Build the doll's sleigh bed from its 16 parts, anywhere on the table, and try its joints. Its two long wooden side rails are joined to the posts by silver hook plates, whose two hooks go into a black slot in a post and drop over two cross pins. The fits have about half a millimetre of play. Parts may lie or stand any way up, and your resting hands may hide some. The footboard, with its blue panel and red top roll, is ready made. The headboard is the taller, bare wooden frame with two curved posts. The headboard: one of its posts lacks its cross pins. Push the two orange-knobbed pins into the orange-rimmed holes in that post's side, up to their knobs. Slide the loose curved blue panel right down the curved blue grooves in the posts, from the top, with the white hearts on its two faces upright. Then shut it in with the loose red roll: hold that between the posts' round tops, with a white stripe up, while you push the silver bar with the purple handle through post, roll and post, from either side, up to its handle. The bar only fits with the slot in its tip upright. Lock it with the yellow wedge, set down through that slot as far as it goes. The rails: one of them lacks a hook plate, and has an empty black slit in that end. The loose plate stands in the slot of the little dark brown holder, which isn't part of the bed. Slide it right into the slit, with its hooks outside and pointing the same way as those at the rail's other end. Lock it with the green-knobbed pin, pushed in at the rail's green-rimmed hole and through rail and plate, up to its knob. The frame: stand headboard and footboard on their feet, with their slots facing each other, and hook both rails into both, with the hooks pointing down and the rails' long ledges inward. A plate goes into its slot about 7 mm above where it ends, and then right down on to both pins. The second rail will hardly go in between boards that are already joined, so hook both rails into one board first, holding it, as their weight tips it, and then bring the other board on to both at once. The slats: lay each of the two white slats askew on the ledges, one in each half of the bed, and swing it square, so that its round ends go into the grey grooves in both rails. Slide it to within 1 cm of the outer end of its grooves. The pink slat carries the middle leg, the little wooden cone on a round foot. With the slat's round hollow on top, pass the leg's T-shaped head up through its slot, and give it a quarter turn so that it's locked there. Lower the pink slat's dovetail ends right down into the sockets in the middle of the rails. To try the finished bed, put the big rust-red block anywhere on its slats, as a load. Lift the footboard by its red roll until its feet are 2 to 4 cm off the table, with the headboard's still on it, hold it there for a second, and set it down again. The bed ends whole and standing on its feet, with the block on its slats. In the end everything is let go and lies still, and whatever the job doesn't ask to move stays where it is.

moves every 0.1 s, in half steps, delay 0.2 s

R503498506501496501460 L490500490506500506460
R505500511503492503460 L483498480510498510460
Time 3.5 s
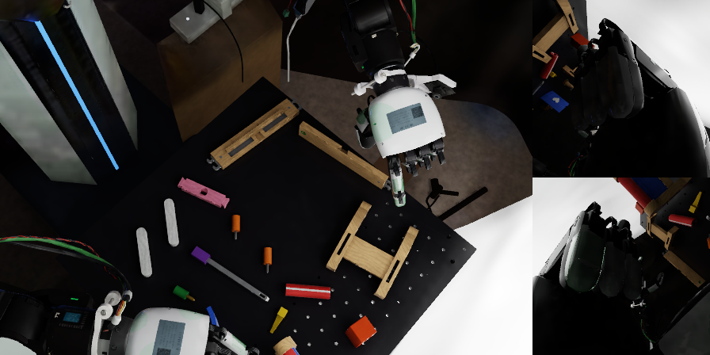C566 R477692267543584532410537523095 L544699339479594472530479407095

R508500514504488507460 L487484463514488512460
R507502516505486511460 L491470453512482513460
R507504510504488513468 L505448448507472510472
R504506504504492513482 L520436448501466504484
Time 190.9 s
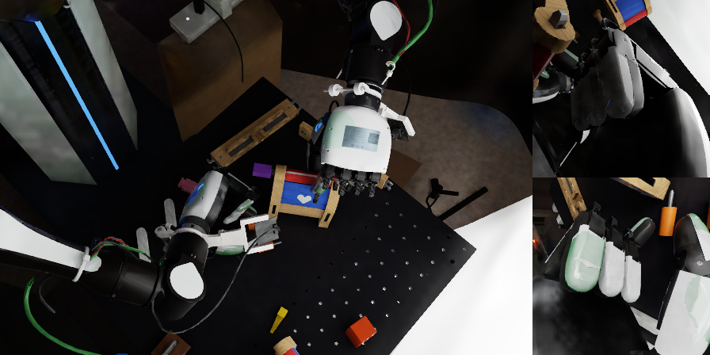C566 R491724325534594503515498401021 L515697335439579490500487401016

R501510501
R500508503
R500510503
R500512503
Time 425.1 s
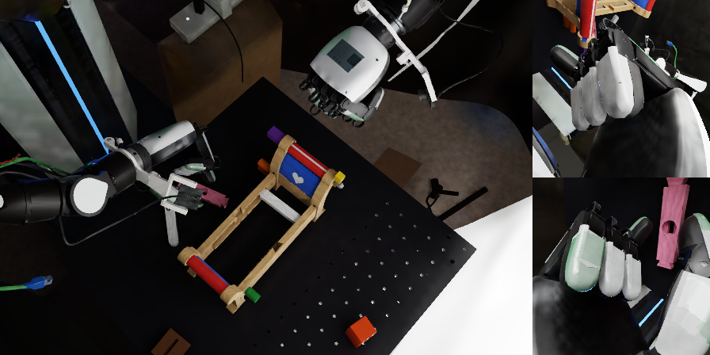C566 R469722340524597489456500410029 L526687361487598517421500438025

R499512501
R499512501
R497510500
R500508500500500500472
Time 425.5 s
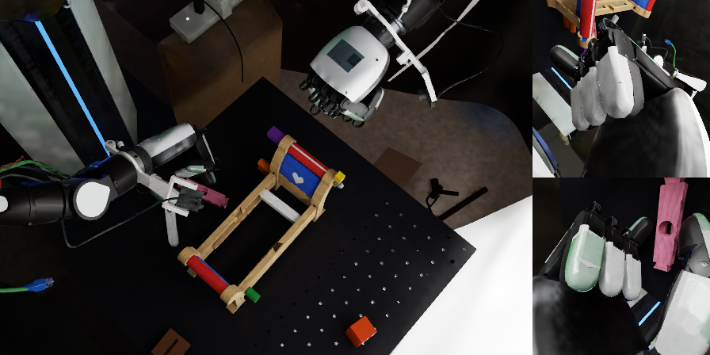C566 R469724340524596489457500410029 L526687361487598517421500438025

R500506500500500500472
R499504501500500503485
R497504500500500503485
R497502500500500500485
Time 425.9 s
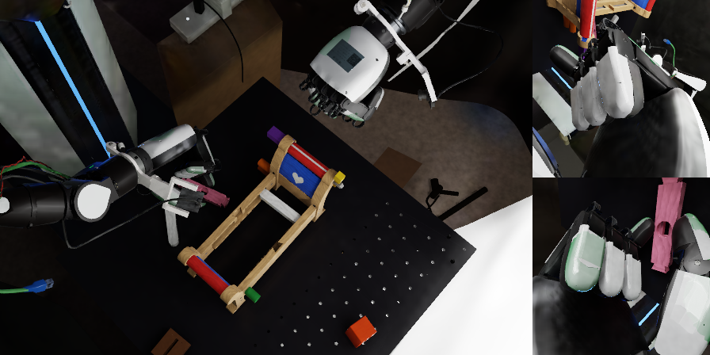C566 R469725340524596489457501410019 L526687361487598517421500438025

hold
hold
hold
hold
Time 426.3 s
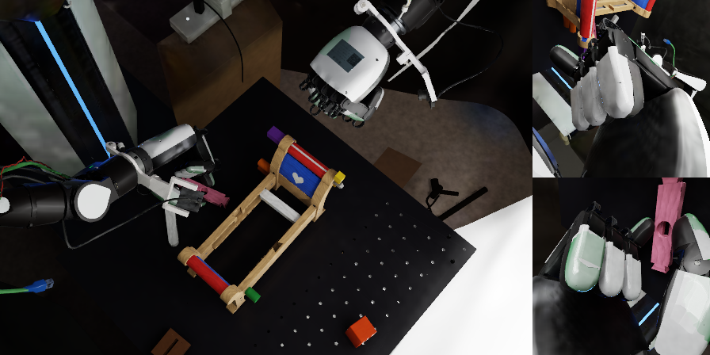C566 R469725340525596489457501410018 L526687361487598517421500438025

R499482501
R499462501
R501442504
R508430500499498493490
R510420499499498493490
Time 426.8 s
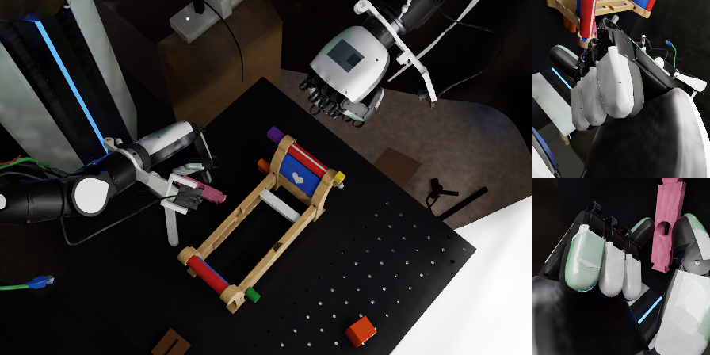C566 R468723341522597490457500410018 L526687361487598517421500438025

R507414499499498493490
R509426497497498491490
R509428489497502491490
R508424479494506494490
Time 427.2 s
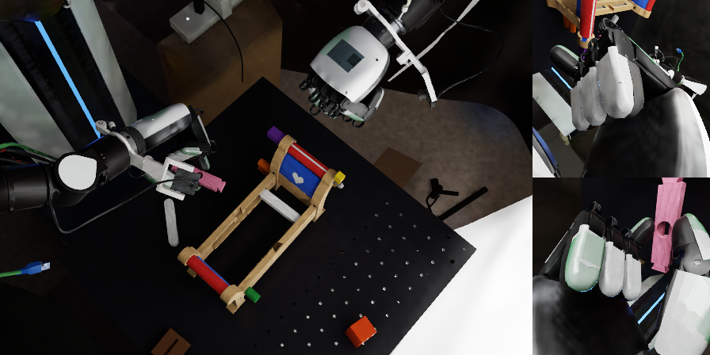C566 R469710342523597490458500409018 L526687361487598517421500438025

R508438482494504494490
R529456470496512490490 L484504501499502499500
R544472453499520490490 L467506501499506499500
R546480450497520491490 L463506505499508499500
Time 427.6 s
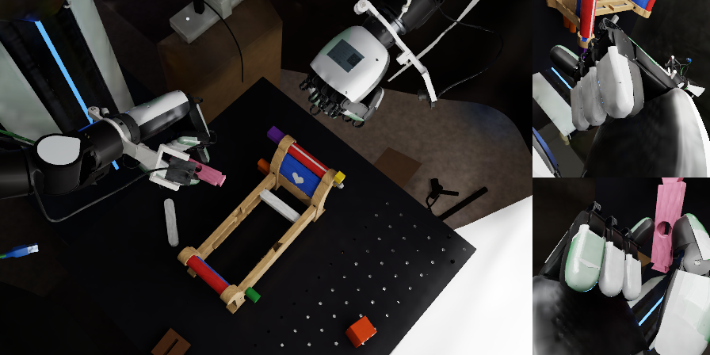C566 R470700339524596487455499411018 L526687361488598516421500438025

R551484446499524493490 L452510507497510497500
R554488446500524492490 L442512506496510496500
R556490446500524492490 L433512508497512497500
R554492443499526493490 L429514507497512497500
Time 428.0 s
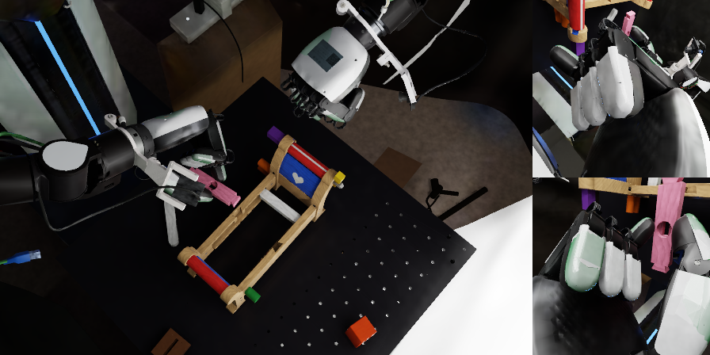C566 R477697330525595483442501418018 L519688361490599514418500442025

R552490442499526493490 L425516505496512496500
R549490445500526492490 L424516504496514496500
R547490445500526492490 L424520498497514497500
R544492444500526494490 L425524491497514497500
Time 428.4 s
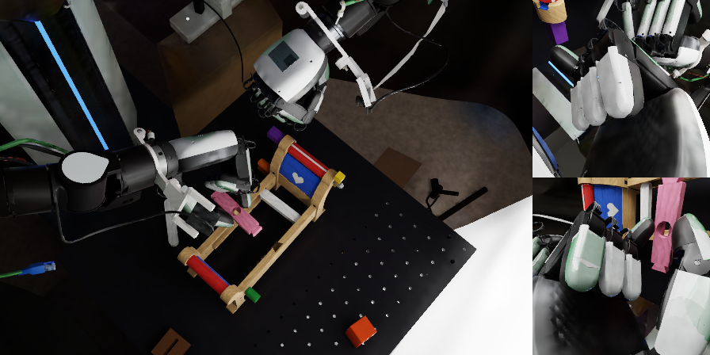C566 R486696319525594479429504430018 L505690361494599511414501449025

R544492444499526496490 L424526487499514499500
R542490443497526494490 L425530480497516500500
R540490443497526494490 L429532469497516500500
R537490446499526496490 L433534467499514499500
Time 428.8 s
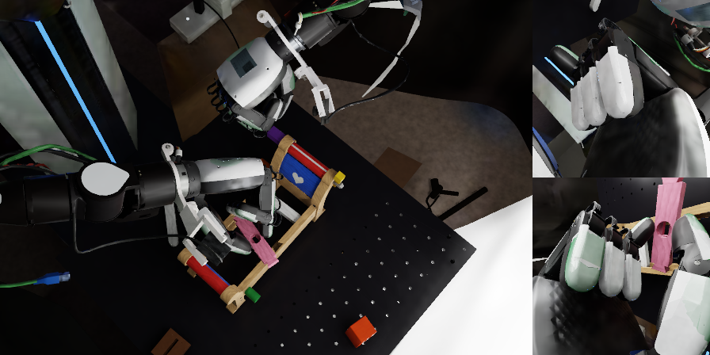C566 R493696308524594475417506444018 L493694359497600509410501456025

R534490446500526494490 L436534459499514499500
R531490446500526497490 L439536453499514499500
R528490448500526497490 L443536452497514497500
R527492450502526496490 L440536452497516500500
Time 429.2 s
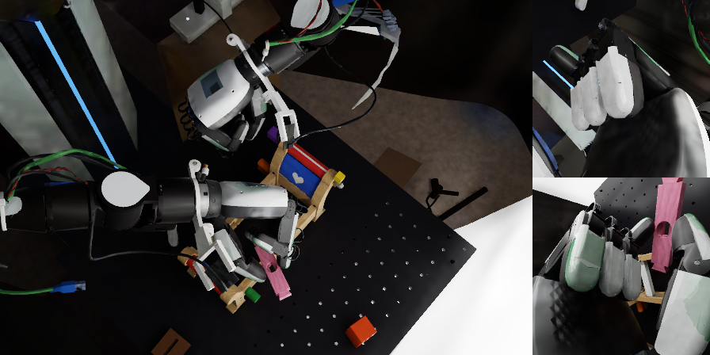C566 R499695297522593471409509460018 L482699352499600507407501463025

R525492451499526496490 L440538452497514500500
R522490451497526497490 L439538450497514500500
R518490452500526497490 L438536449499514501500
R517490454500526497490 L436534448499514501500
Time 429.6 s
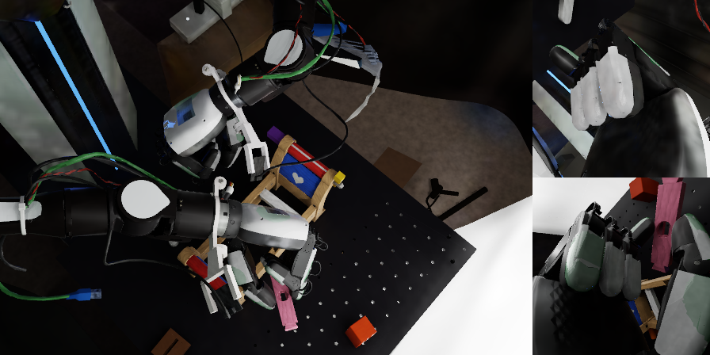C566 R502694287517593468403510478018 L473706343500600504404501470025

R515492455500526497490 L438534449497512500500
R512492452500530497490 L438536449496512501500
R511492448501534499490 L439540450496512501500
R509492463501524499490 L454530466499508501500
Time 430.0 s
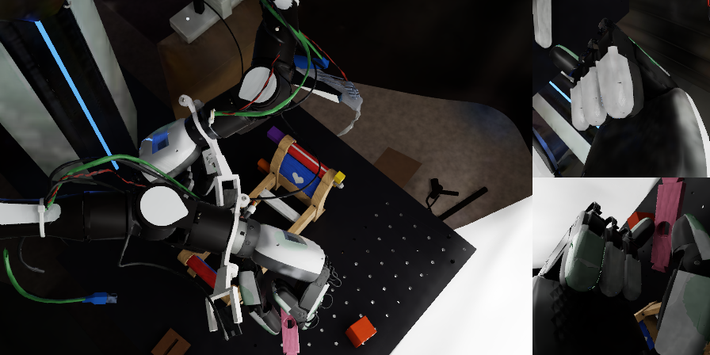C566 R504694278512593466401511496018 L463711334501600501403501477025

R508492465501526499490 L466532482
R502494459501532499490 L478536491
R498494455503538500490 L489530497
R494494456501540501490 L494516500
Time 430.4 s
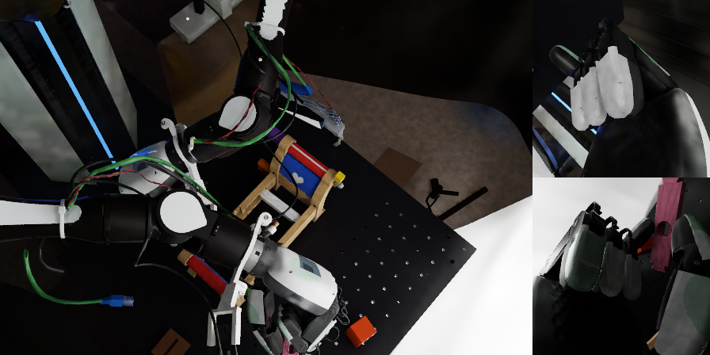C566 R504693270505594466402512516018 L456716327500600499402500481025

R492492466503540503490 L496504501
R491494473504538502490 L497502500
R488492481504538502490
R485494484504538504490
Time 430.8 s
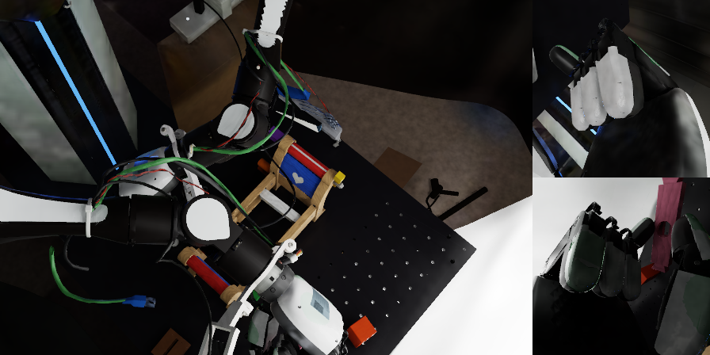C566 R501694261495595469410509543018 L456719327500600500402500481025

R480494491506538506490
R480494497507538504490
R480496505507538504490
R480498511507536504490
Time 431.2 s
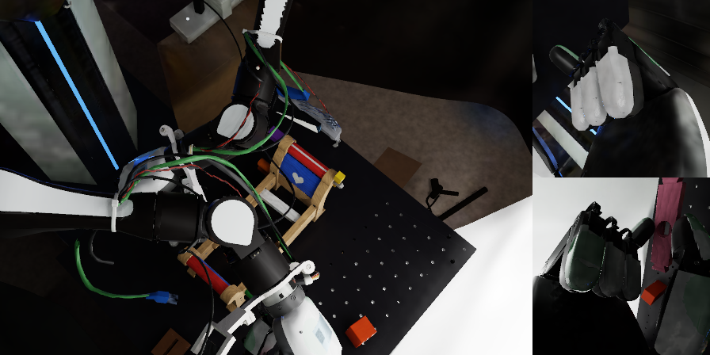C566 R496694258485596476425504565018 L456719327500600500402500481025

R484522515506528503490
R491540517503518503490
R495538513501510504490
R498536510
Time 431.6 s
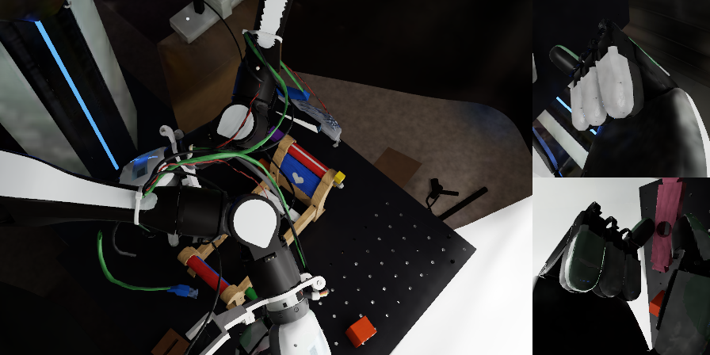C566 R492696259479596484441500581018 L456719327500600500402500481025

R503532506
R503528503
R501524501
R501518501
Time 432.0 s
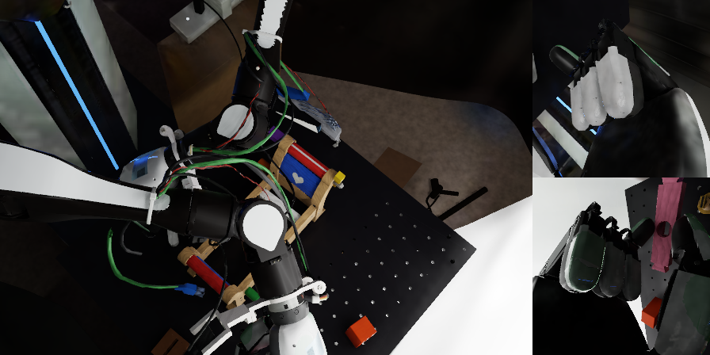C566 R491703261477596486444499583018 L456719327500600500402500481025

R503510500
R503508500
R503510500
R501512501
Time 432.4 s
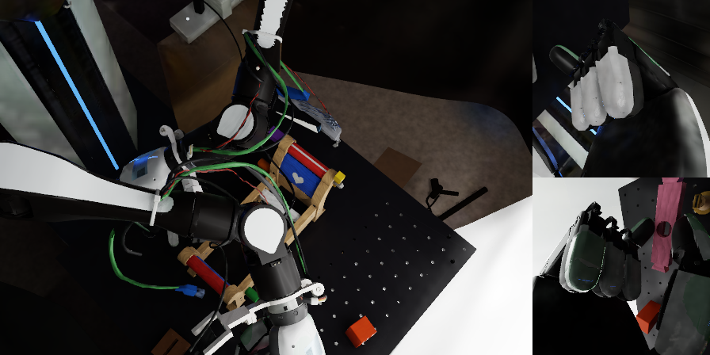C566 R491707261476596486444499583018 L456719327500600500402500481025

R500514500
R501508499
hold
hold
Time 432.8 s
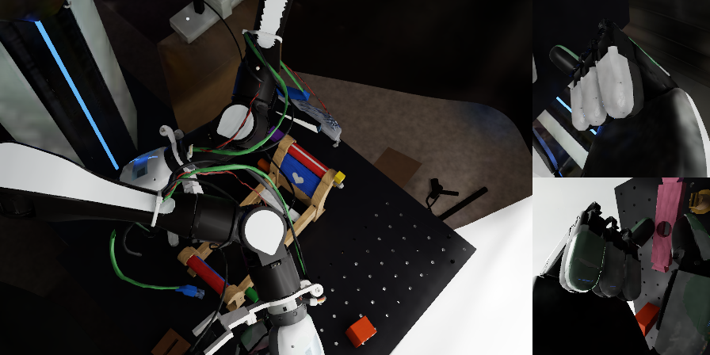C566 R491710261476596486444499583018 L456719327500600500402500481025

R503496500
R503496500
hold
R487498498499496499490 L501514501
R475498497 L501526501
R475500497 L500524503
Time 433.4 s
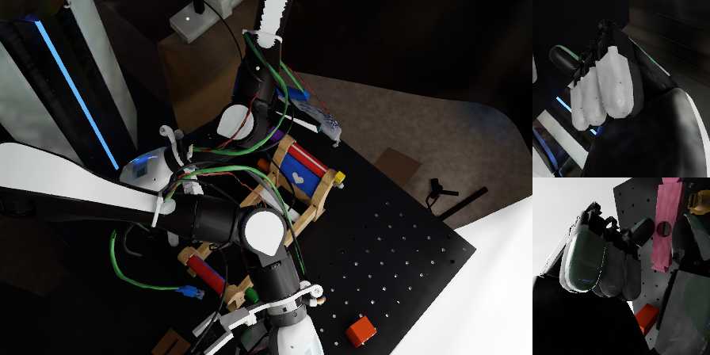C566 R491710261477596485443499582018 L456720327500600500402500481025

R469498491 L500518503501500499495
R470498492499500499490 L500514500500500500495
R473498495 L500514500
R475500494 L500512500501500499495
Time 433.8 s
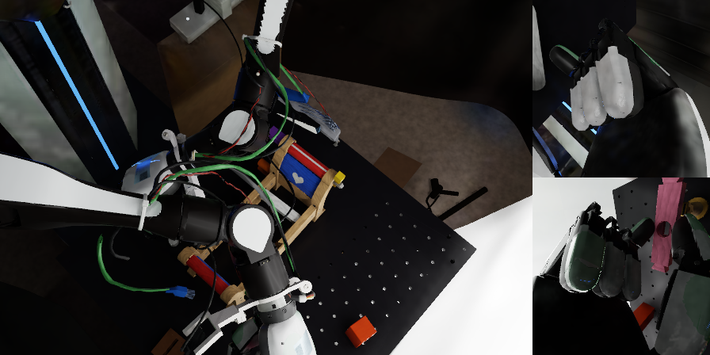C566 R488710262478596484442500581018 L456723327500600500402500481025

R476500492500500500490 L499510501500500500495
R482500495 L497506500
R489504497 L500508503
R496506498 L501508501
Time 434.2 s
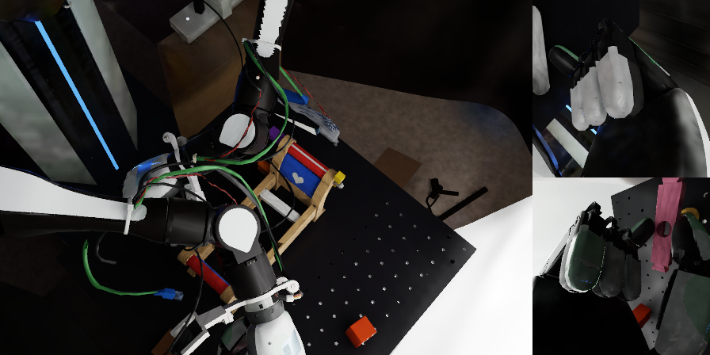C566 R485710261479596484441500581018 L456725327500600499402500481022

R499508499 L500508500501500499481
R499506499 L500508500501500499481
R499504499 L497504500500502500491
L497504503500502500491
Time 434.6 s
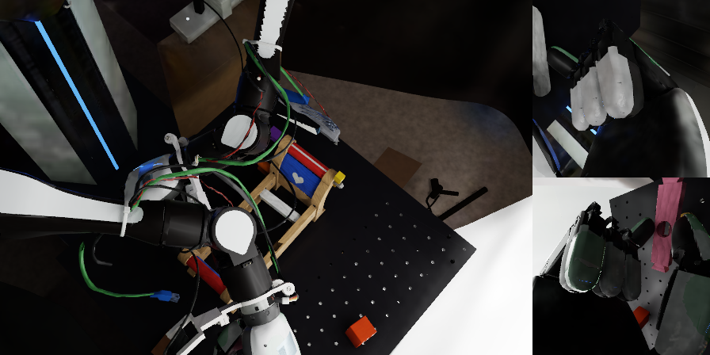C566 R484710261479596484441500581018 L456726327500600499402500481013

L497504503501502499491
L497504503
L499504501
L500504503
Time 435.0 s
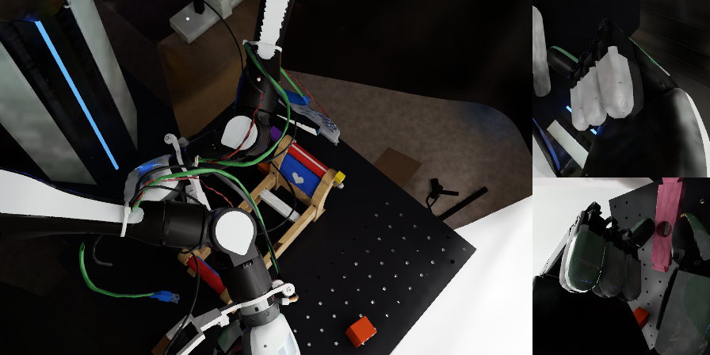C566 R484711261479596484441500581018 L456726327500600499402500481013

L500504503
L499504501
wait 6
R501502501
R501504501
R501506501
R501506501
hold
